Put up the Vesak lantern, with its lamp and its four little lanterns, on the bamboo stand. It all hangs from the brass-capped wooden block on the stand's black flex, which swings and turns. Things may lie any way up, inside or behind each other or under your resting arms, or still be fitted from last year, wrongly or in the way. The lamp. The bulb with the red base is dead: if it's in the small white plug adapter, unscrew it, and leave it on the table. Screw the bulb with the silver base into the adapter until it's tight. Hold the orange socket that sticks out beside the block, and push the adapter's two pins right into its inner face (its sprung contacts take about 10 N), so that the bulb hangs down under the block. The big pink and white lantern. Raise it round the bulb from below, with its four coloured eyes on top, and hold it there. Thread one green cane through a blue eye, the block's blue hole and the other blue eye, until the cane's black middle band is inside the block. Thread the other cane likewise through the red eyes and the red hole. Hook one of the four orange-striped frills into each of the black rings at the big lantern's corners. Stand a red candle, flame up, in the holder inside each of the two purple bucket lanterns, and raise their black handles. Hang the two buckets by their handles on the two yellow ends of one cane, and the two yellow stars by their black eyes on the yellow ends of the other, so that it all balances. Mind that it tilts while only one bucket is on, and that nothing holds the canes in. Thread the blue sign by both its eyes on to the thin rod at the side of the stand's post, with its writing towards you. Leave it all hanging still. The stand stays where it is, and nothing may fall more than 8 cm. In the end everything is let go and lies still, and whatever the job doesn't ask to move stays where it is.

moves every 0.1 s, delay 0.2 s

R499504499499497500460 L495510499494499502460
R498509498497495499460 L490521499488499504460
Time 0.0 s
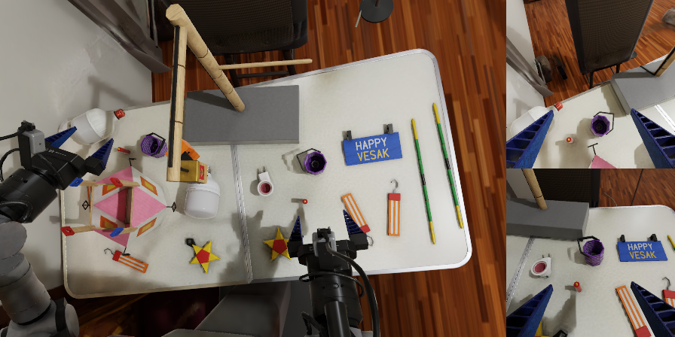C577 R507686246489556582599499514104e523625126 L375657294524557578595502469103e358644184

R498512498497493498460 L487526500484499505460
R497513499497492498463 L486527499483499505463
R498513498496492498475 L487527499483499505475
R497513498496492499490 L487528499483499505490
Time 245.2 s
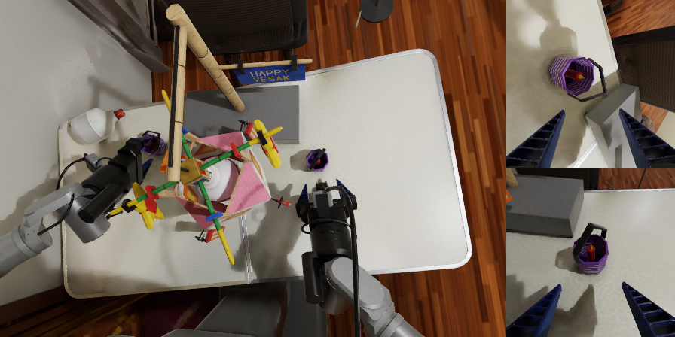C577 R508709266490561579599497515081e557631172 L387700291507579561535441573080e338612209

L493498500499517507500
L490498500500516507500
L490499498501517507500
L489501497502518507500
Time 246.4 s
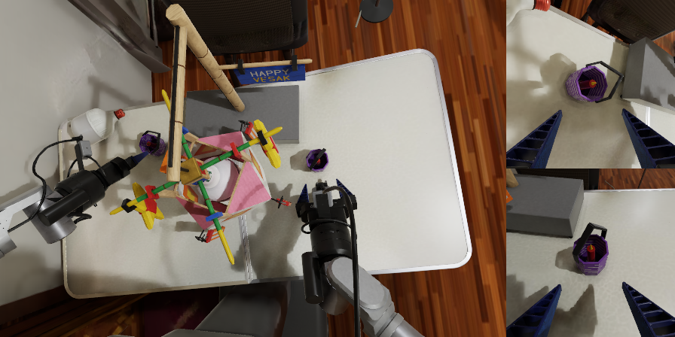C577 R508709266490561579599497515081e557631172 L376703286527575560588455516081e333601205

L496505496506506504500
L496505496507505506500
L498503499510508510500
L499505496506505506500
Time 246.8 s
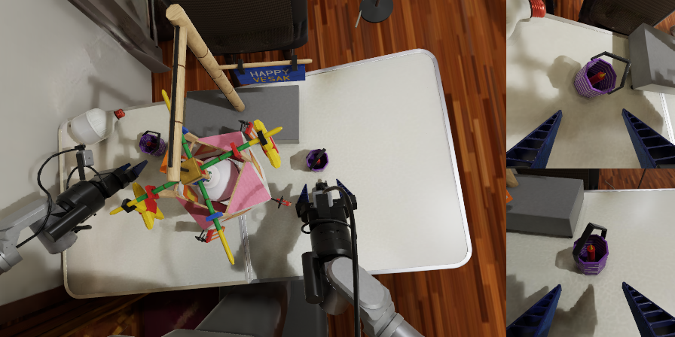C577 R508709266490561579599497515081e557631172 L374706284528570566593464499081e332607198

L500502499506505507500
L501501500509507512500
L504502498509507514500
L505501499508506514500
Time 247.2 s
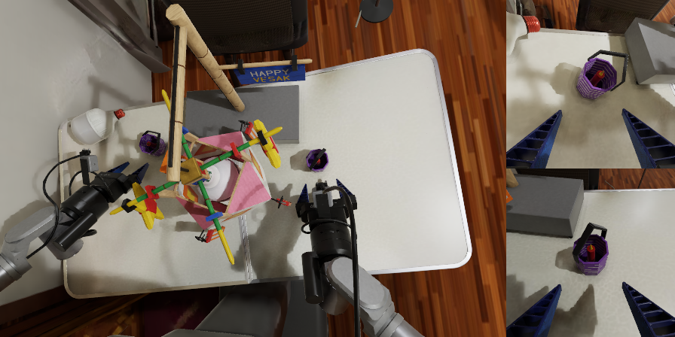C577 R508709266490561579599497515081e557631172 L374708282525566571597478486081e333613192

L506499501507505514500
L506498502506505514500e508516490
L505499501504504510500e506513491
L502499500502500503500
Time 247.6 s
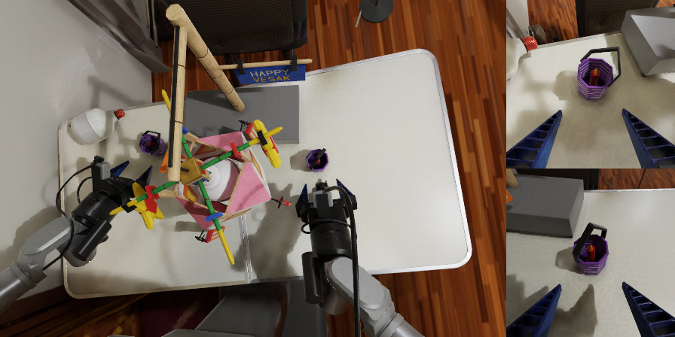C577 R508709266490561579599497515081e557631172 L375708282518563576597502476081e335619187

hold
hold
L500499502
L500499502
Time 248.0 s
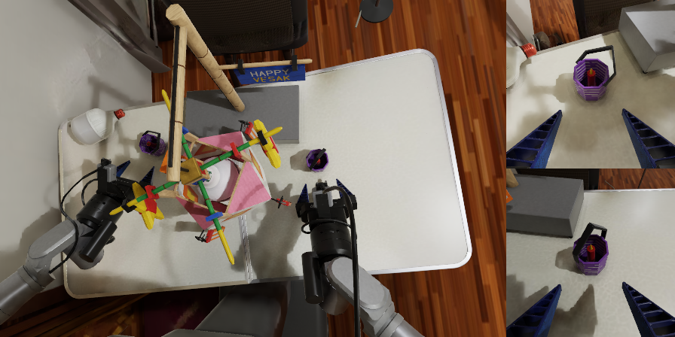C577 R508709266490561579599497515081e557631172 L376708282516562577597505476081e336621186

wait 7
L502508510
L504515520
L506519523
L504517521
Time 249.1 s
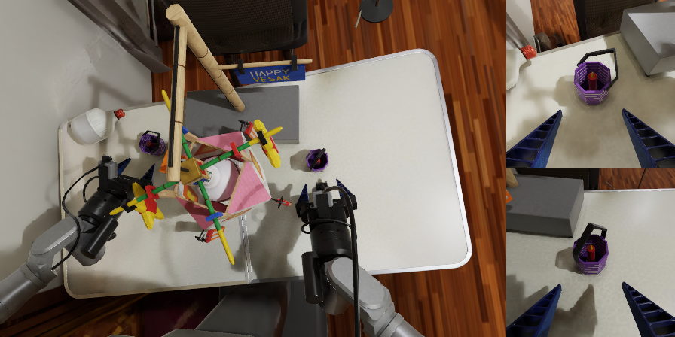C577 R508709266490561579599497515081e557631172 L377710286516562577597504476081e338624188

L503513514
L502511511
L502511509
L502509509
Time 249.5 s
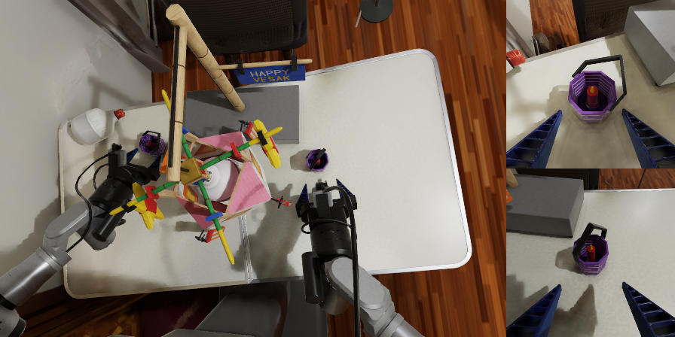C577 R508709266490561579599497515081e557631172 L378716293516562577597505476081e343629194

L501505505
L502505503
L502505503
L502505503
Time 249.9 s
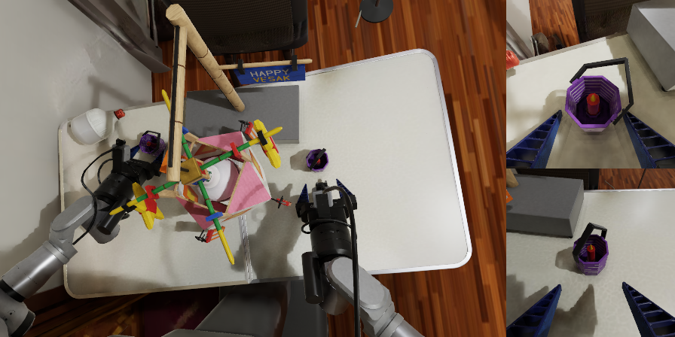C577 R508709266490561579599497515081e557631172 L379718296516562577597505477081e345631197

L501505504
L502506503
L502505503
L501504502
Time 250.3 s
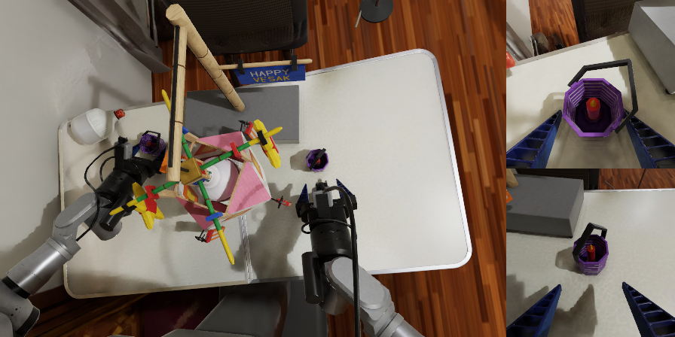C577 R508709266490561579599497515081e557631172 L379720298516562577597504477081e347632199

L501502500500500500494
L501502499500500500494
L500501499500500500488
L499501499500500500488
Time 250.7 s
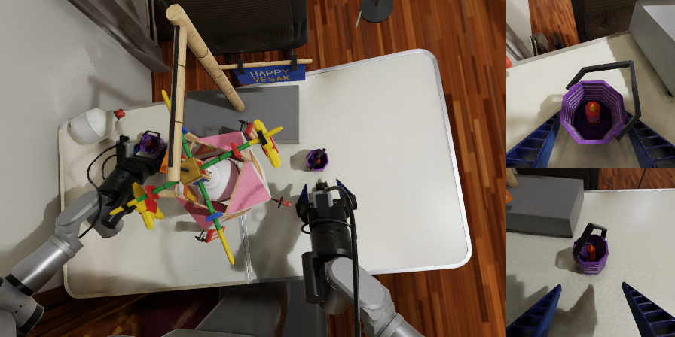C577 R508709266490561579599497515081e557631172 L380720299516562577597504477074e348633199

L499501498500500500488
L500501498500500500488
L501501498499500500488
L501501499500500500488
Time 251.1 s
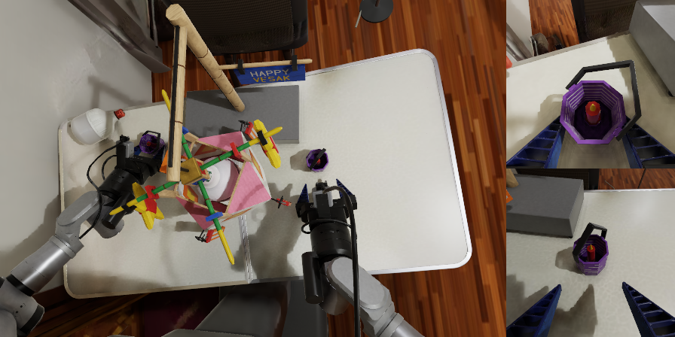C577 R508709266490561579599497515081e557631172 L379720299516561577597505477058e348633199

L500501499500501500488
L500501498500500499494
L499500499499500500494
L499501499499500500494
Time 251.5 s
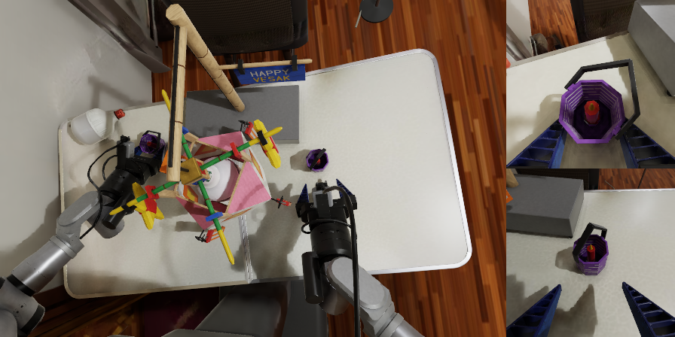C577 R508709266490561579599497515081e557631172 L380720299516561577597504476058e348633199

L500501499500501500504
hold
hold
hold
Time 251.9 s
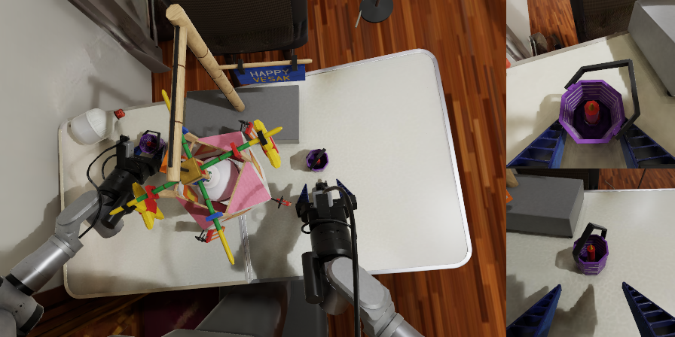C577 R508709266490561579599497515081e557631172 L380720299517561577597504476058e347632199

hold
L499492494500507500500
L499484489500514500500
L496487485500518501500
L500493482500520501500
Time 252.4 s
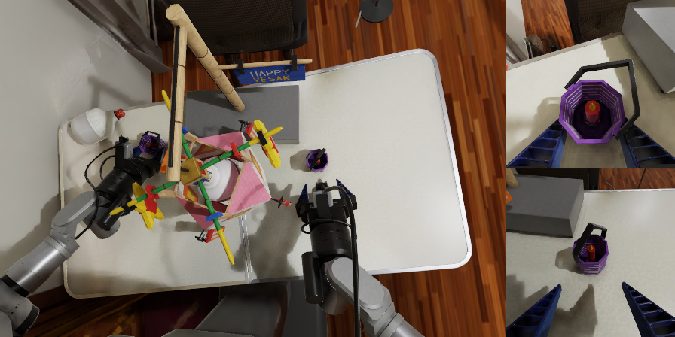C577 R508709266490561579599497515081e557631172 L379717297524561575594504467058e345629199

L497498481500519501500
L494500481499518501500
L494501481499518501500
L494500482500519501500
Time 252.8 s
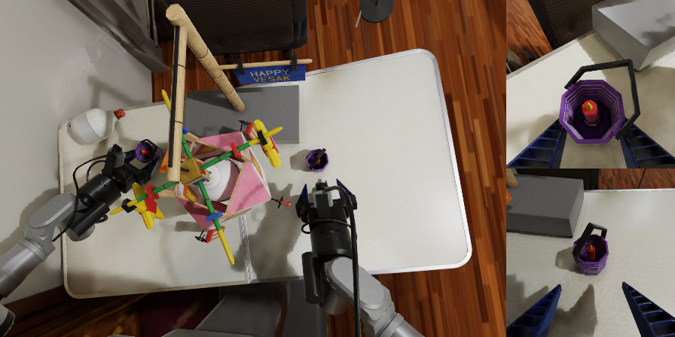C577 R508709266490561579599497515081e557631172 L380715288546561564579503439058e340623199

L494501481500519501500
L493501482500518501500
L495500491500510501500
L497502493500508500500
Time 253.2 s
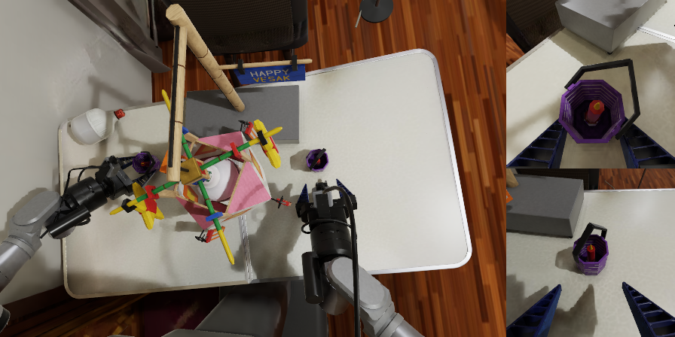C577 R508709266490561579599497515081e557631172 L378715281560562551562504422058e340622201

L500504490500509500500
L497505491500508501500
L498503494500505500500
L499504497
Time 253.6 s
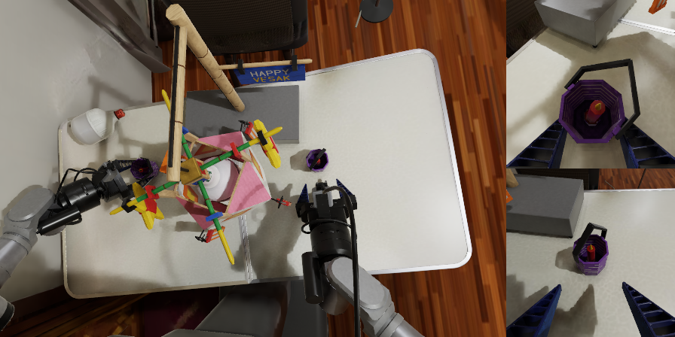C577 R508709266490561579599497515081e557631172 L377717278566562544553504415058e341623203

L499505498500501500500
L500505498
L499505499500501501500
L500505498
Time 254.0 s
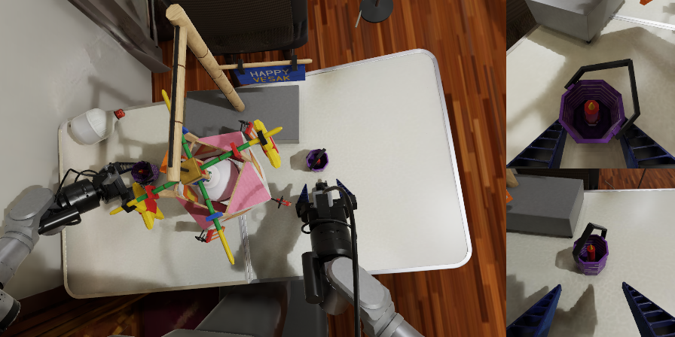C577 R508709266490561579599497515082e557631172 L377719276567562542551504414058e343624204

L500503499501502500500
L501502499
hold
L500499501500500500522
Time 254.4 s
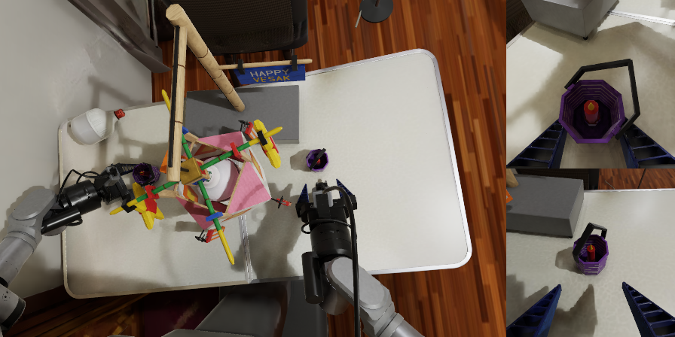C577 R508709266490561579599497515082e557631172 L377720275567561541549504413058e344626204

L500499501500500500522
L500500501500500500515
hold
hold
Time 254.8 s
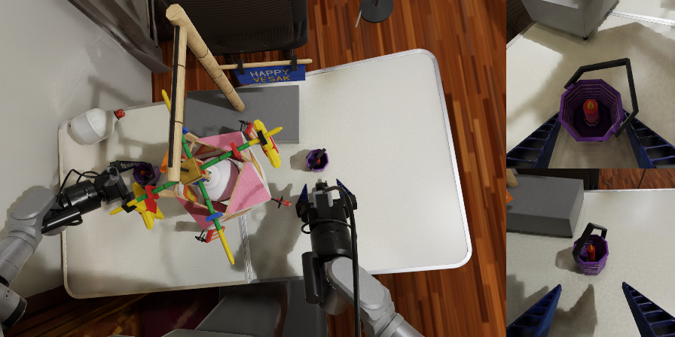C577 R508709266490561579599497515082e557631172 L377720276567562541550504413079e344626204

hold
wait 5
L490490494
L480481488
L474477482499495502494
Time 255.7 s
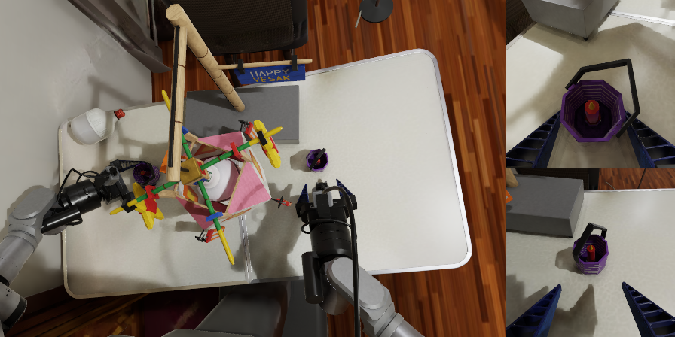C577 R508709266490561579599497515082e557631172 L377719275568561541549504413079e342623202

L479477480499491502494
L492484480497487503488
L501490483496483503488
L510491483497482502488
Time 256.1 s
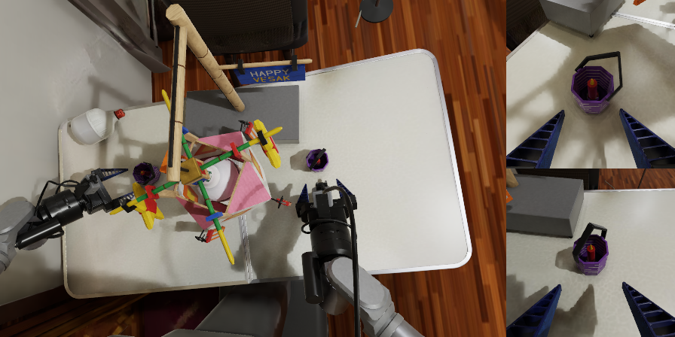C577 R508709266490561579599497515082e557631172 L367711269559565548560505420070e334614193

L510492482497482503488
L518490482498481502488
L523488482499481502488
L531489482501481500488
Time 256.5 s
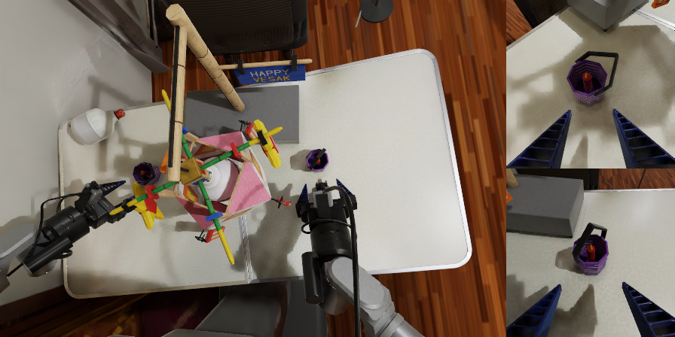C577 R508709266490561579599497515082e557631172 L370708262541569560579506440052e330607181

L534491484502481500488
L523494490501489499488
L522495496504490499488
L521498498505486500488e530539465
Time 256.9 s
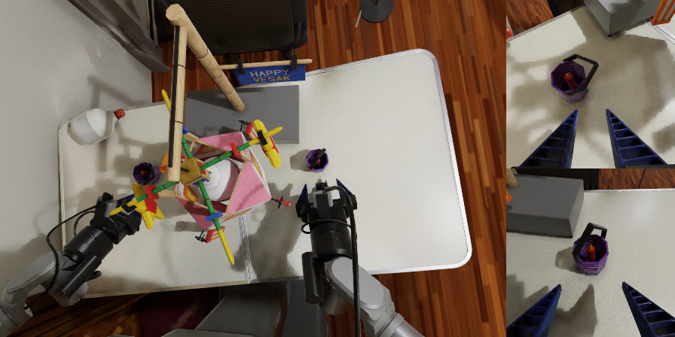C577 R508709266490561579599497515082e557631172 L381705256526569568591506459034e334614168

L524499494504488498488
L515498500505488498488
L513500502506487499488
L512501501505488498490
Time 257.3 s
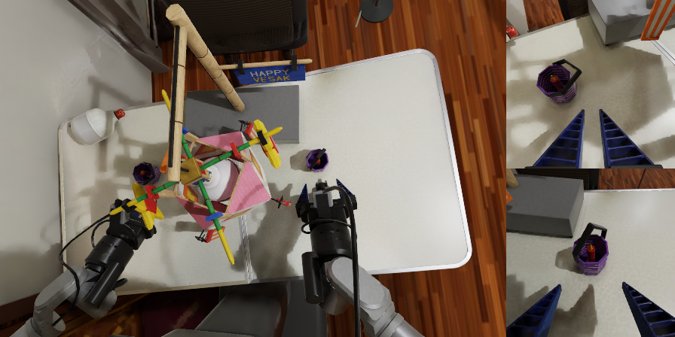C577 R508709266490561579599497515082e557631172 L390704256512562578597508478015e347628156

L506503501506487498493
L501503503509484498495
L496503503509484497500
L492503501507486498500
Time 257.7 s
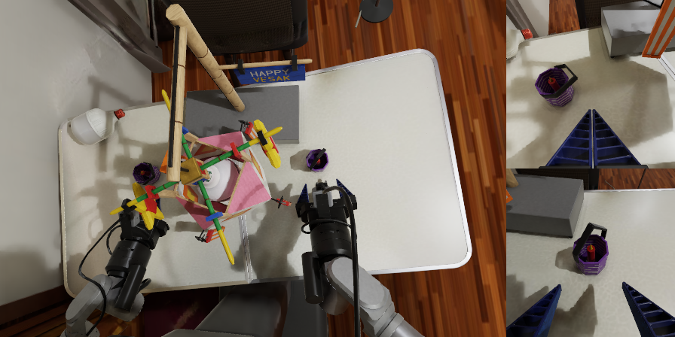C577 R508709266490561579599497515082e557631172 L393704258500553585600507496000e362636148

L490502500505488499500
L492503499505489498500
L491502500506489498500
L491503500506488498500e520505502
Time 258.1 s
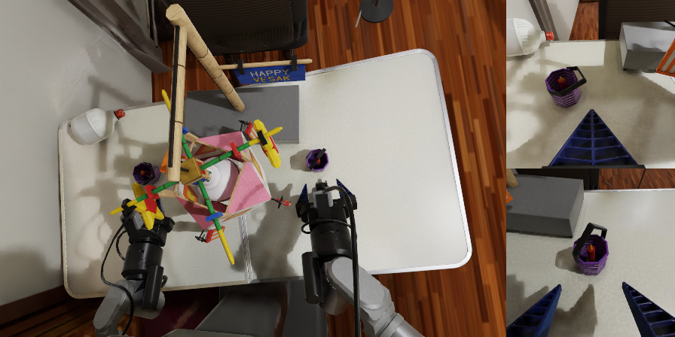C577 R508709266490561579599497515082e557631172 L391704259485544589599502516000e381641142

L493502499503493499500e497504506
hold
hold
hold
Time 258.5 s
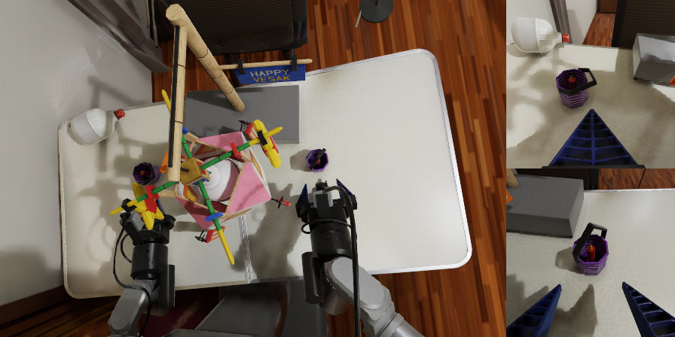C577 R508709266490561579599497515082e557631172 L389705259478541589597500524000e385643142

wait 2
L497505510
L494509519
L492509522e484512526
L493509521e482510526
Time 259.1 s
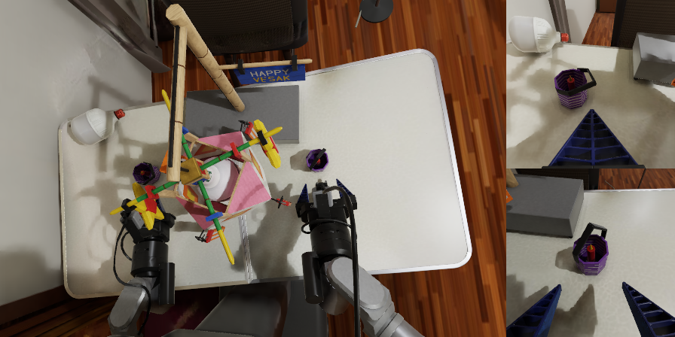C577 R508709266490561579599497515082e557631172 L388706262479541589597500524000e383644145

L496508519
L496508516
L494503511
L494499509e487501512
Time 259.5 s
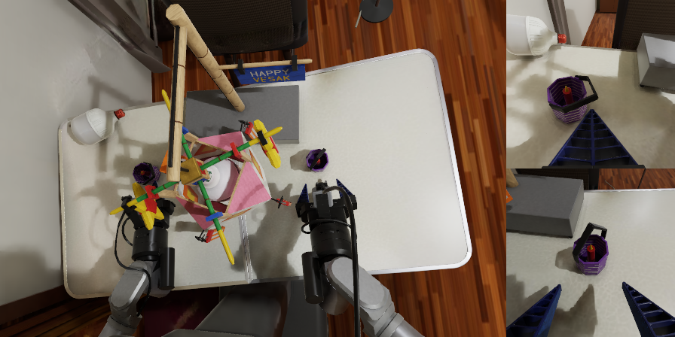C577 R508709266490561579599497515082e557631172 L386710270479541589597500524000e379647153

L495493506e483499509
L498488504
L498487502
L495487501
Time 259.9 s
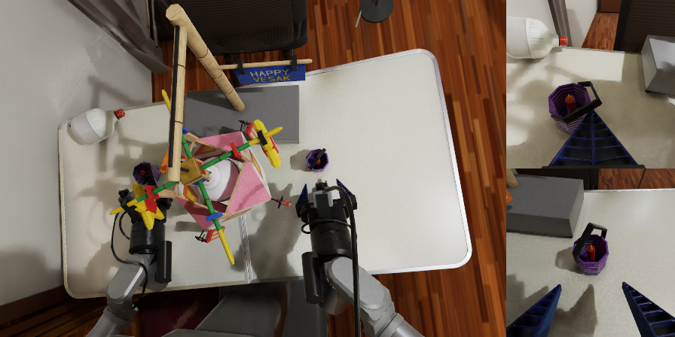C577 R508709266490561579599497515082e557631172 L385707273478541589597500524000e374647157

L492489500
L491489501
L489491501
L489491502
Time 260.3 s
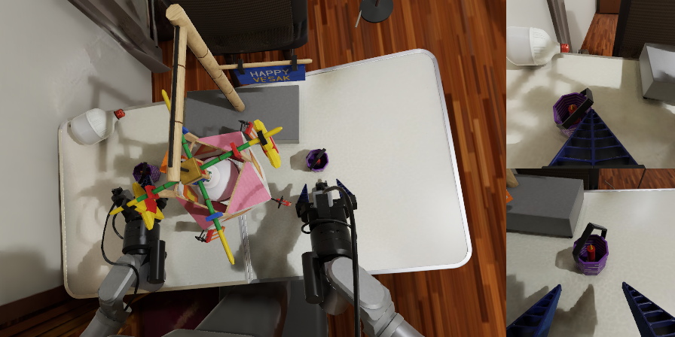C577 R508709266490561579599497515082e557631172 L383703273479541589597499523000e372646156

L489494501
L490495501
L492497501
L493496501
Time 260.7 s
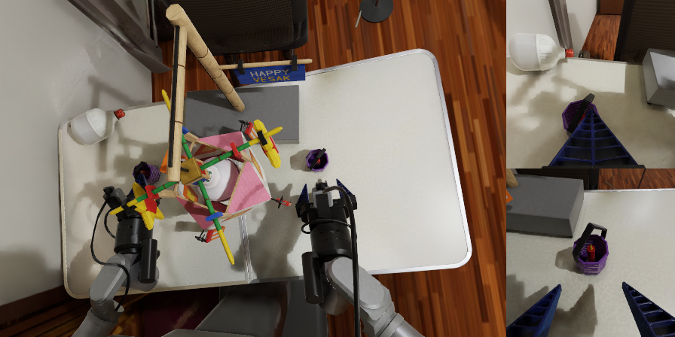C577 R508709266490561579599497515082e557631172 L380700274479541589597499524000e369645156

L502498497
L508499494
L510502494
L507501493
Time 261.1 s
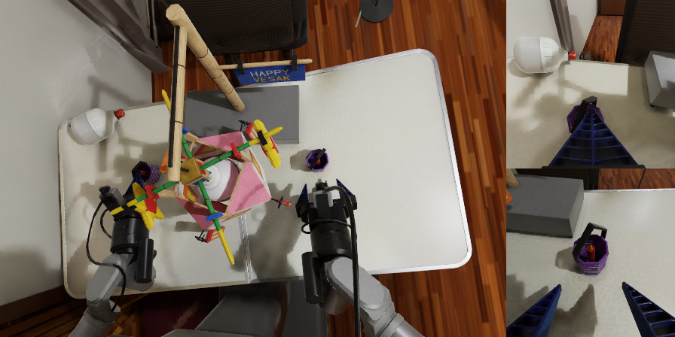C577 R508709266490561579599497515082e557631172 L380699273478540589597500524000e368645156

L505500492
L505501491
L504501493
L504501493
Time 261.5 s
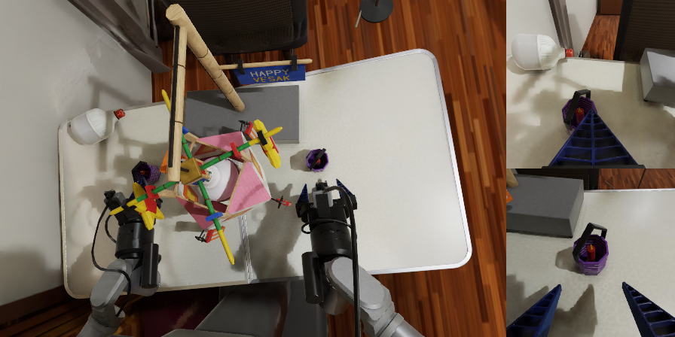C577 R508709266490561579599497515082e557631172 L382699271478540589597500524000e370644153

L503501494
L503501494
L504501494
L503501496
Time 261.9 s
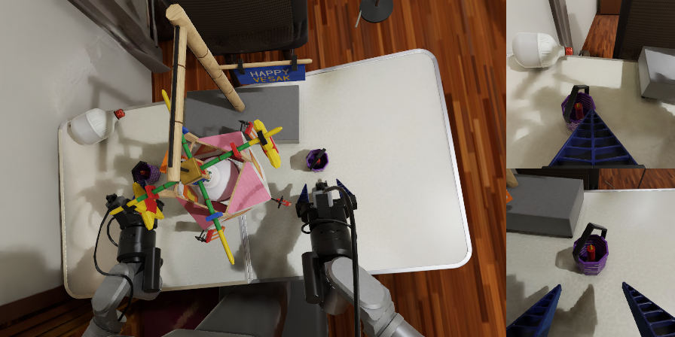C577 R508709266490561579599497515082e557631172 L383699269478540589597500524000e371644152

L501501498
hold
hold
L493501495495506502540
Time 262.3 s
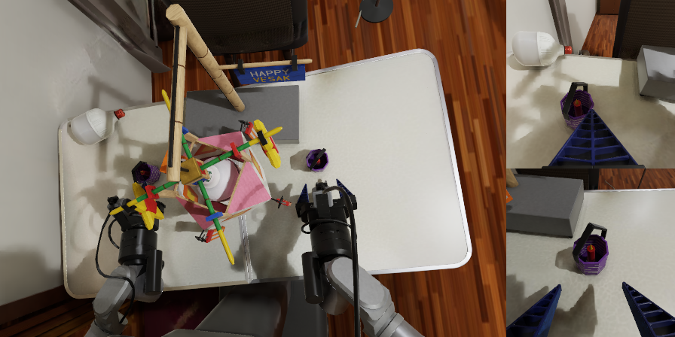C577 R508709266490561579599497515082e557631172 L384699268478541589597500524000e368642151

L486502492491512503540
L481503489492515504540
L484505488493515503540
L488505489495510502537
L490505494497509502522
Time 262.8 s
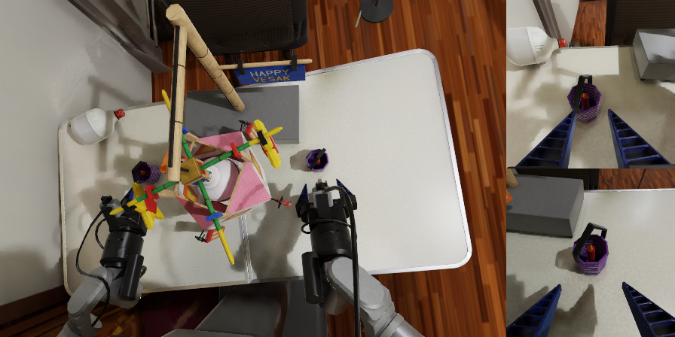C577 R508709266490561579599497515082e557631172 L378702263495551586600506503067e355634153

L492507494496509501507
L489508494496508502500
L493506496497507501500
L495504498498504501500
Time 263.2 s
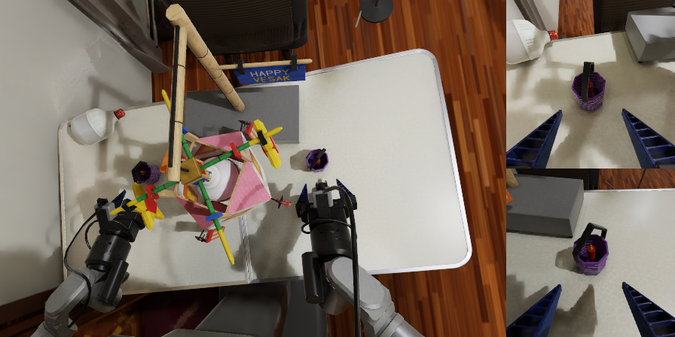C577 R508709266490561579599497515082e557631172 L376705260504556583599507490081e346627155

L494502500498504501500
L495502501497506500500
L494503501496506500500
L495503501496506500500
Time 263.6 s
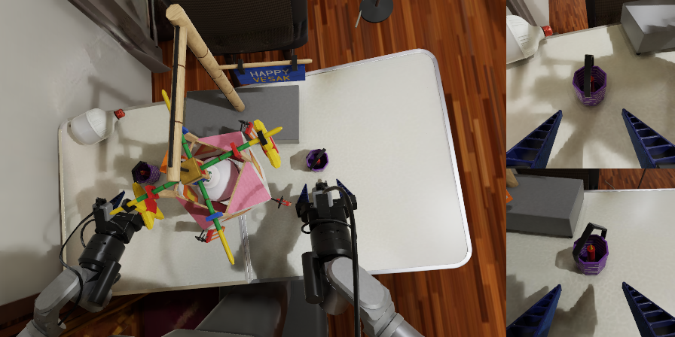C577 R508709266490561579599497515082e557631172 L374706260509558581599507484081e342623158

L496504500497507501500
L496503500498505501500
L498501500
hold
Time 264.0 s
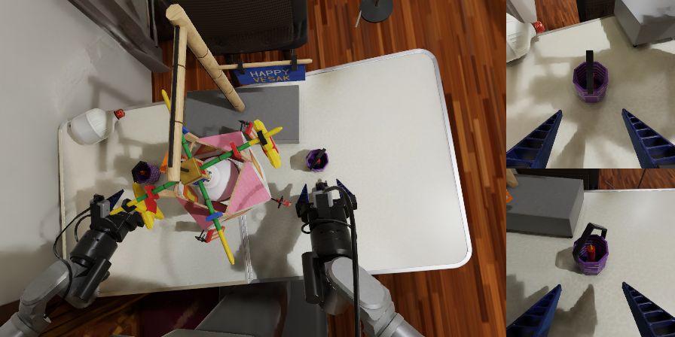C577 R508709266490561579599497515082e557631172 L372707260515562577597506477081e338619162

hold
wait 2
R499507508 L502508511
R497513516 L503517522
R497517522500501501500 L504520527
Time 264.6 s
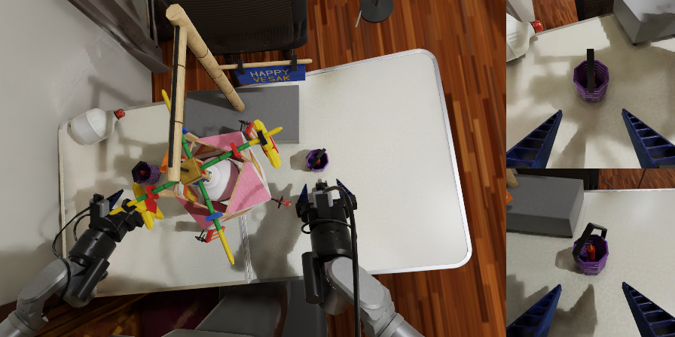C577 R508710267490561579599497514082e556632174 L372708261515562577597506476081e338620165

R497518522 L504519525
R499512515 L503513515
R499509511 L502510512
R498510511 L502511512
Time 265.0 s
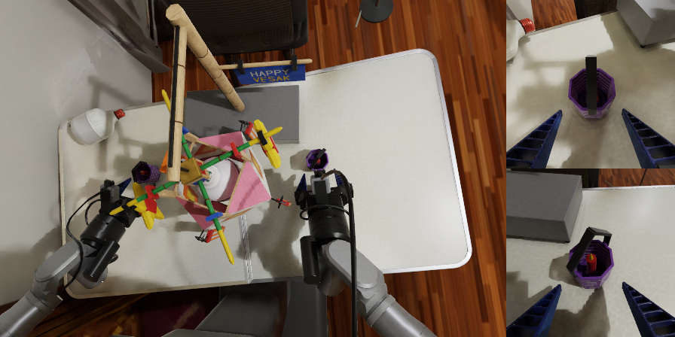C577 R507716275490561579599498514082e552636179 L374715270515562577597506476081e340626172

R498507509 L502507510
R499506507 L502507507
R498506507 L502508508
R498506507 L502507508
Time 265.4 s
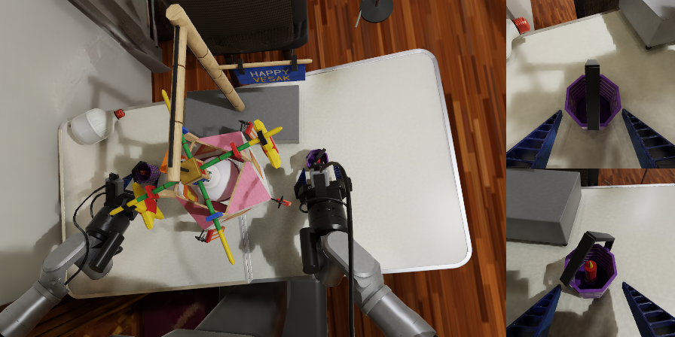C577 R507718278490561579599498514082e550638181 L375718274515562577597506476081e342629176

R498504505 L501505506
R499504504 L501503503
R499504505 L501502501
R499504505
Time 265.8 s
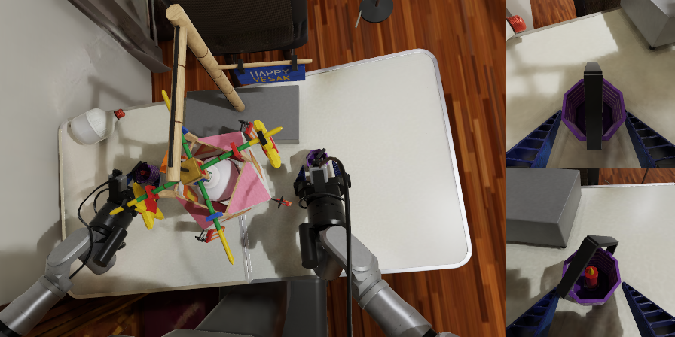C577 R507720280490561579599498514082e549639183 L375720277515562577597506476081e343631178

R498504505
R498504505
R499503504
R499501501500500500494 L501500500500500500494
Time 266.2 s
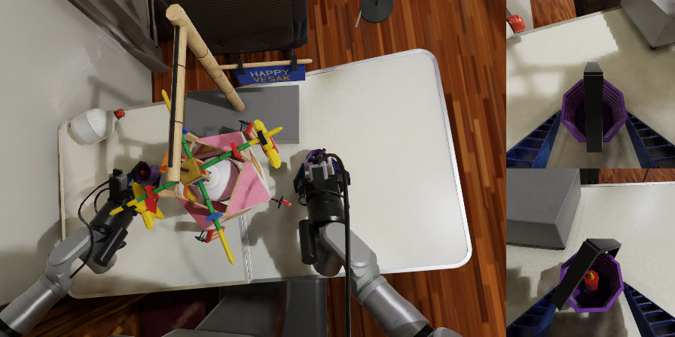C577 R506722282490561579599498514082e548640185 L375720277515562577597506476081e343631178

R499501500500500500494 L500500500500500500494
R499500500500500500488 L500500500500500500488
R499500500500500500488 L500500500500500500488
R500500500500500500488 L500500500500500500488
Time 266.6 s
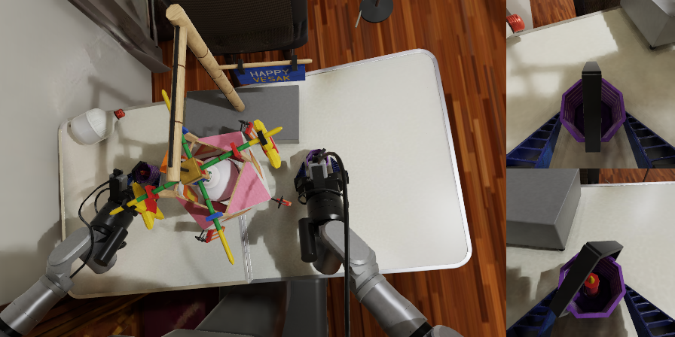C577 R506722283491561579599498514070e547640185 L375720277515562577597506476069e343631178

R500500500500500500488 L500500500500500500488
R499500500500500500488 L500500500500500500488
R499500500500500500488 L500500500500500500488
R500500500500500500488 L500500500500500500494
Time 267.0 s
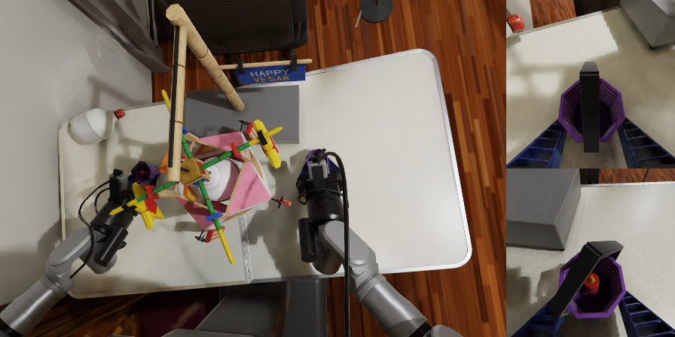C577 R506722283491561579599498513058e547640185 L375720277515562577597506476058e343631178

R500500500500500500494 L500500500500500500494
R499500500500500500494 L500500500500500500494
R499500500500500500494 L500500500500500500504
R500500500500500500504
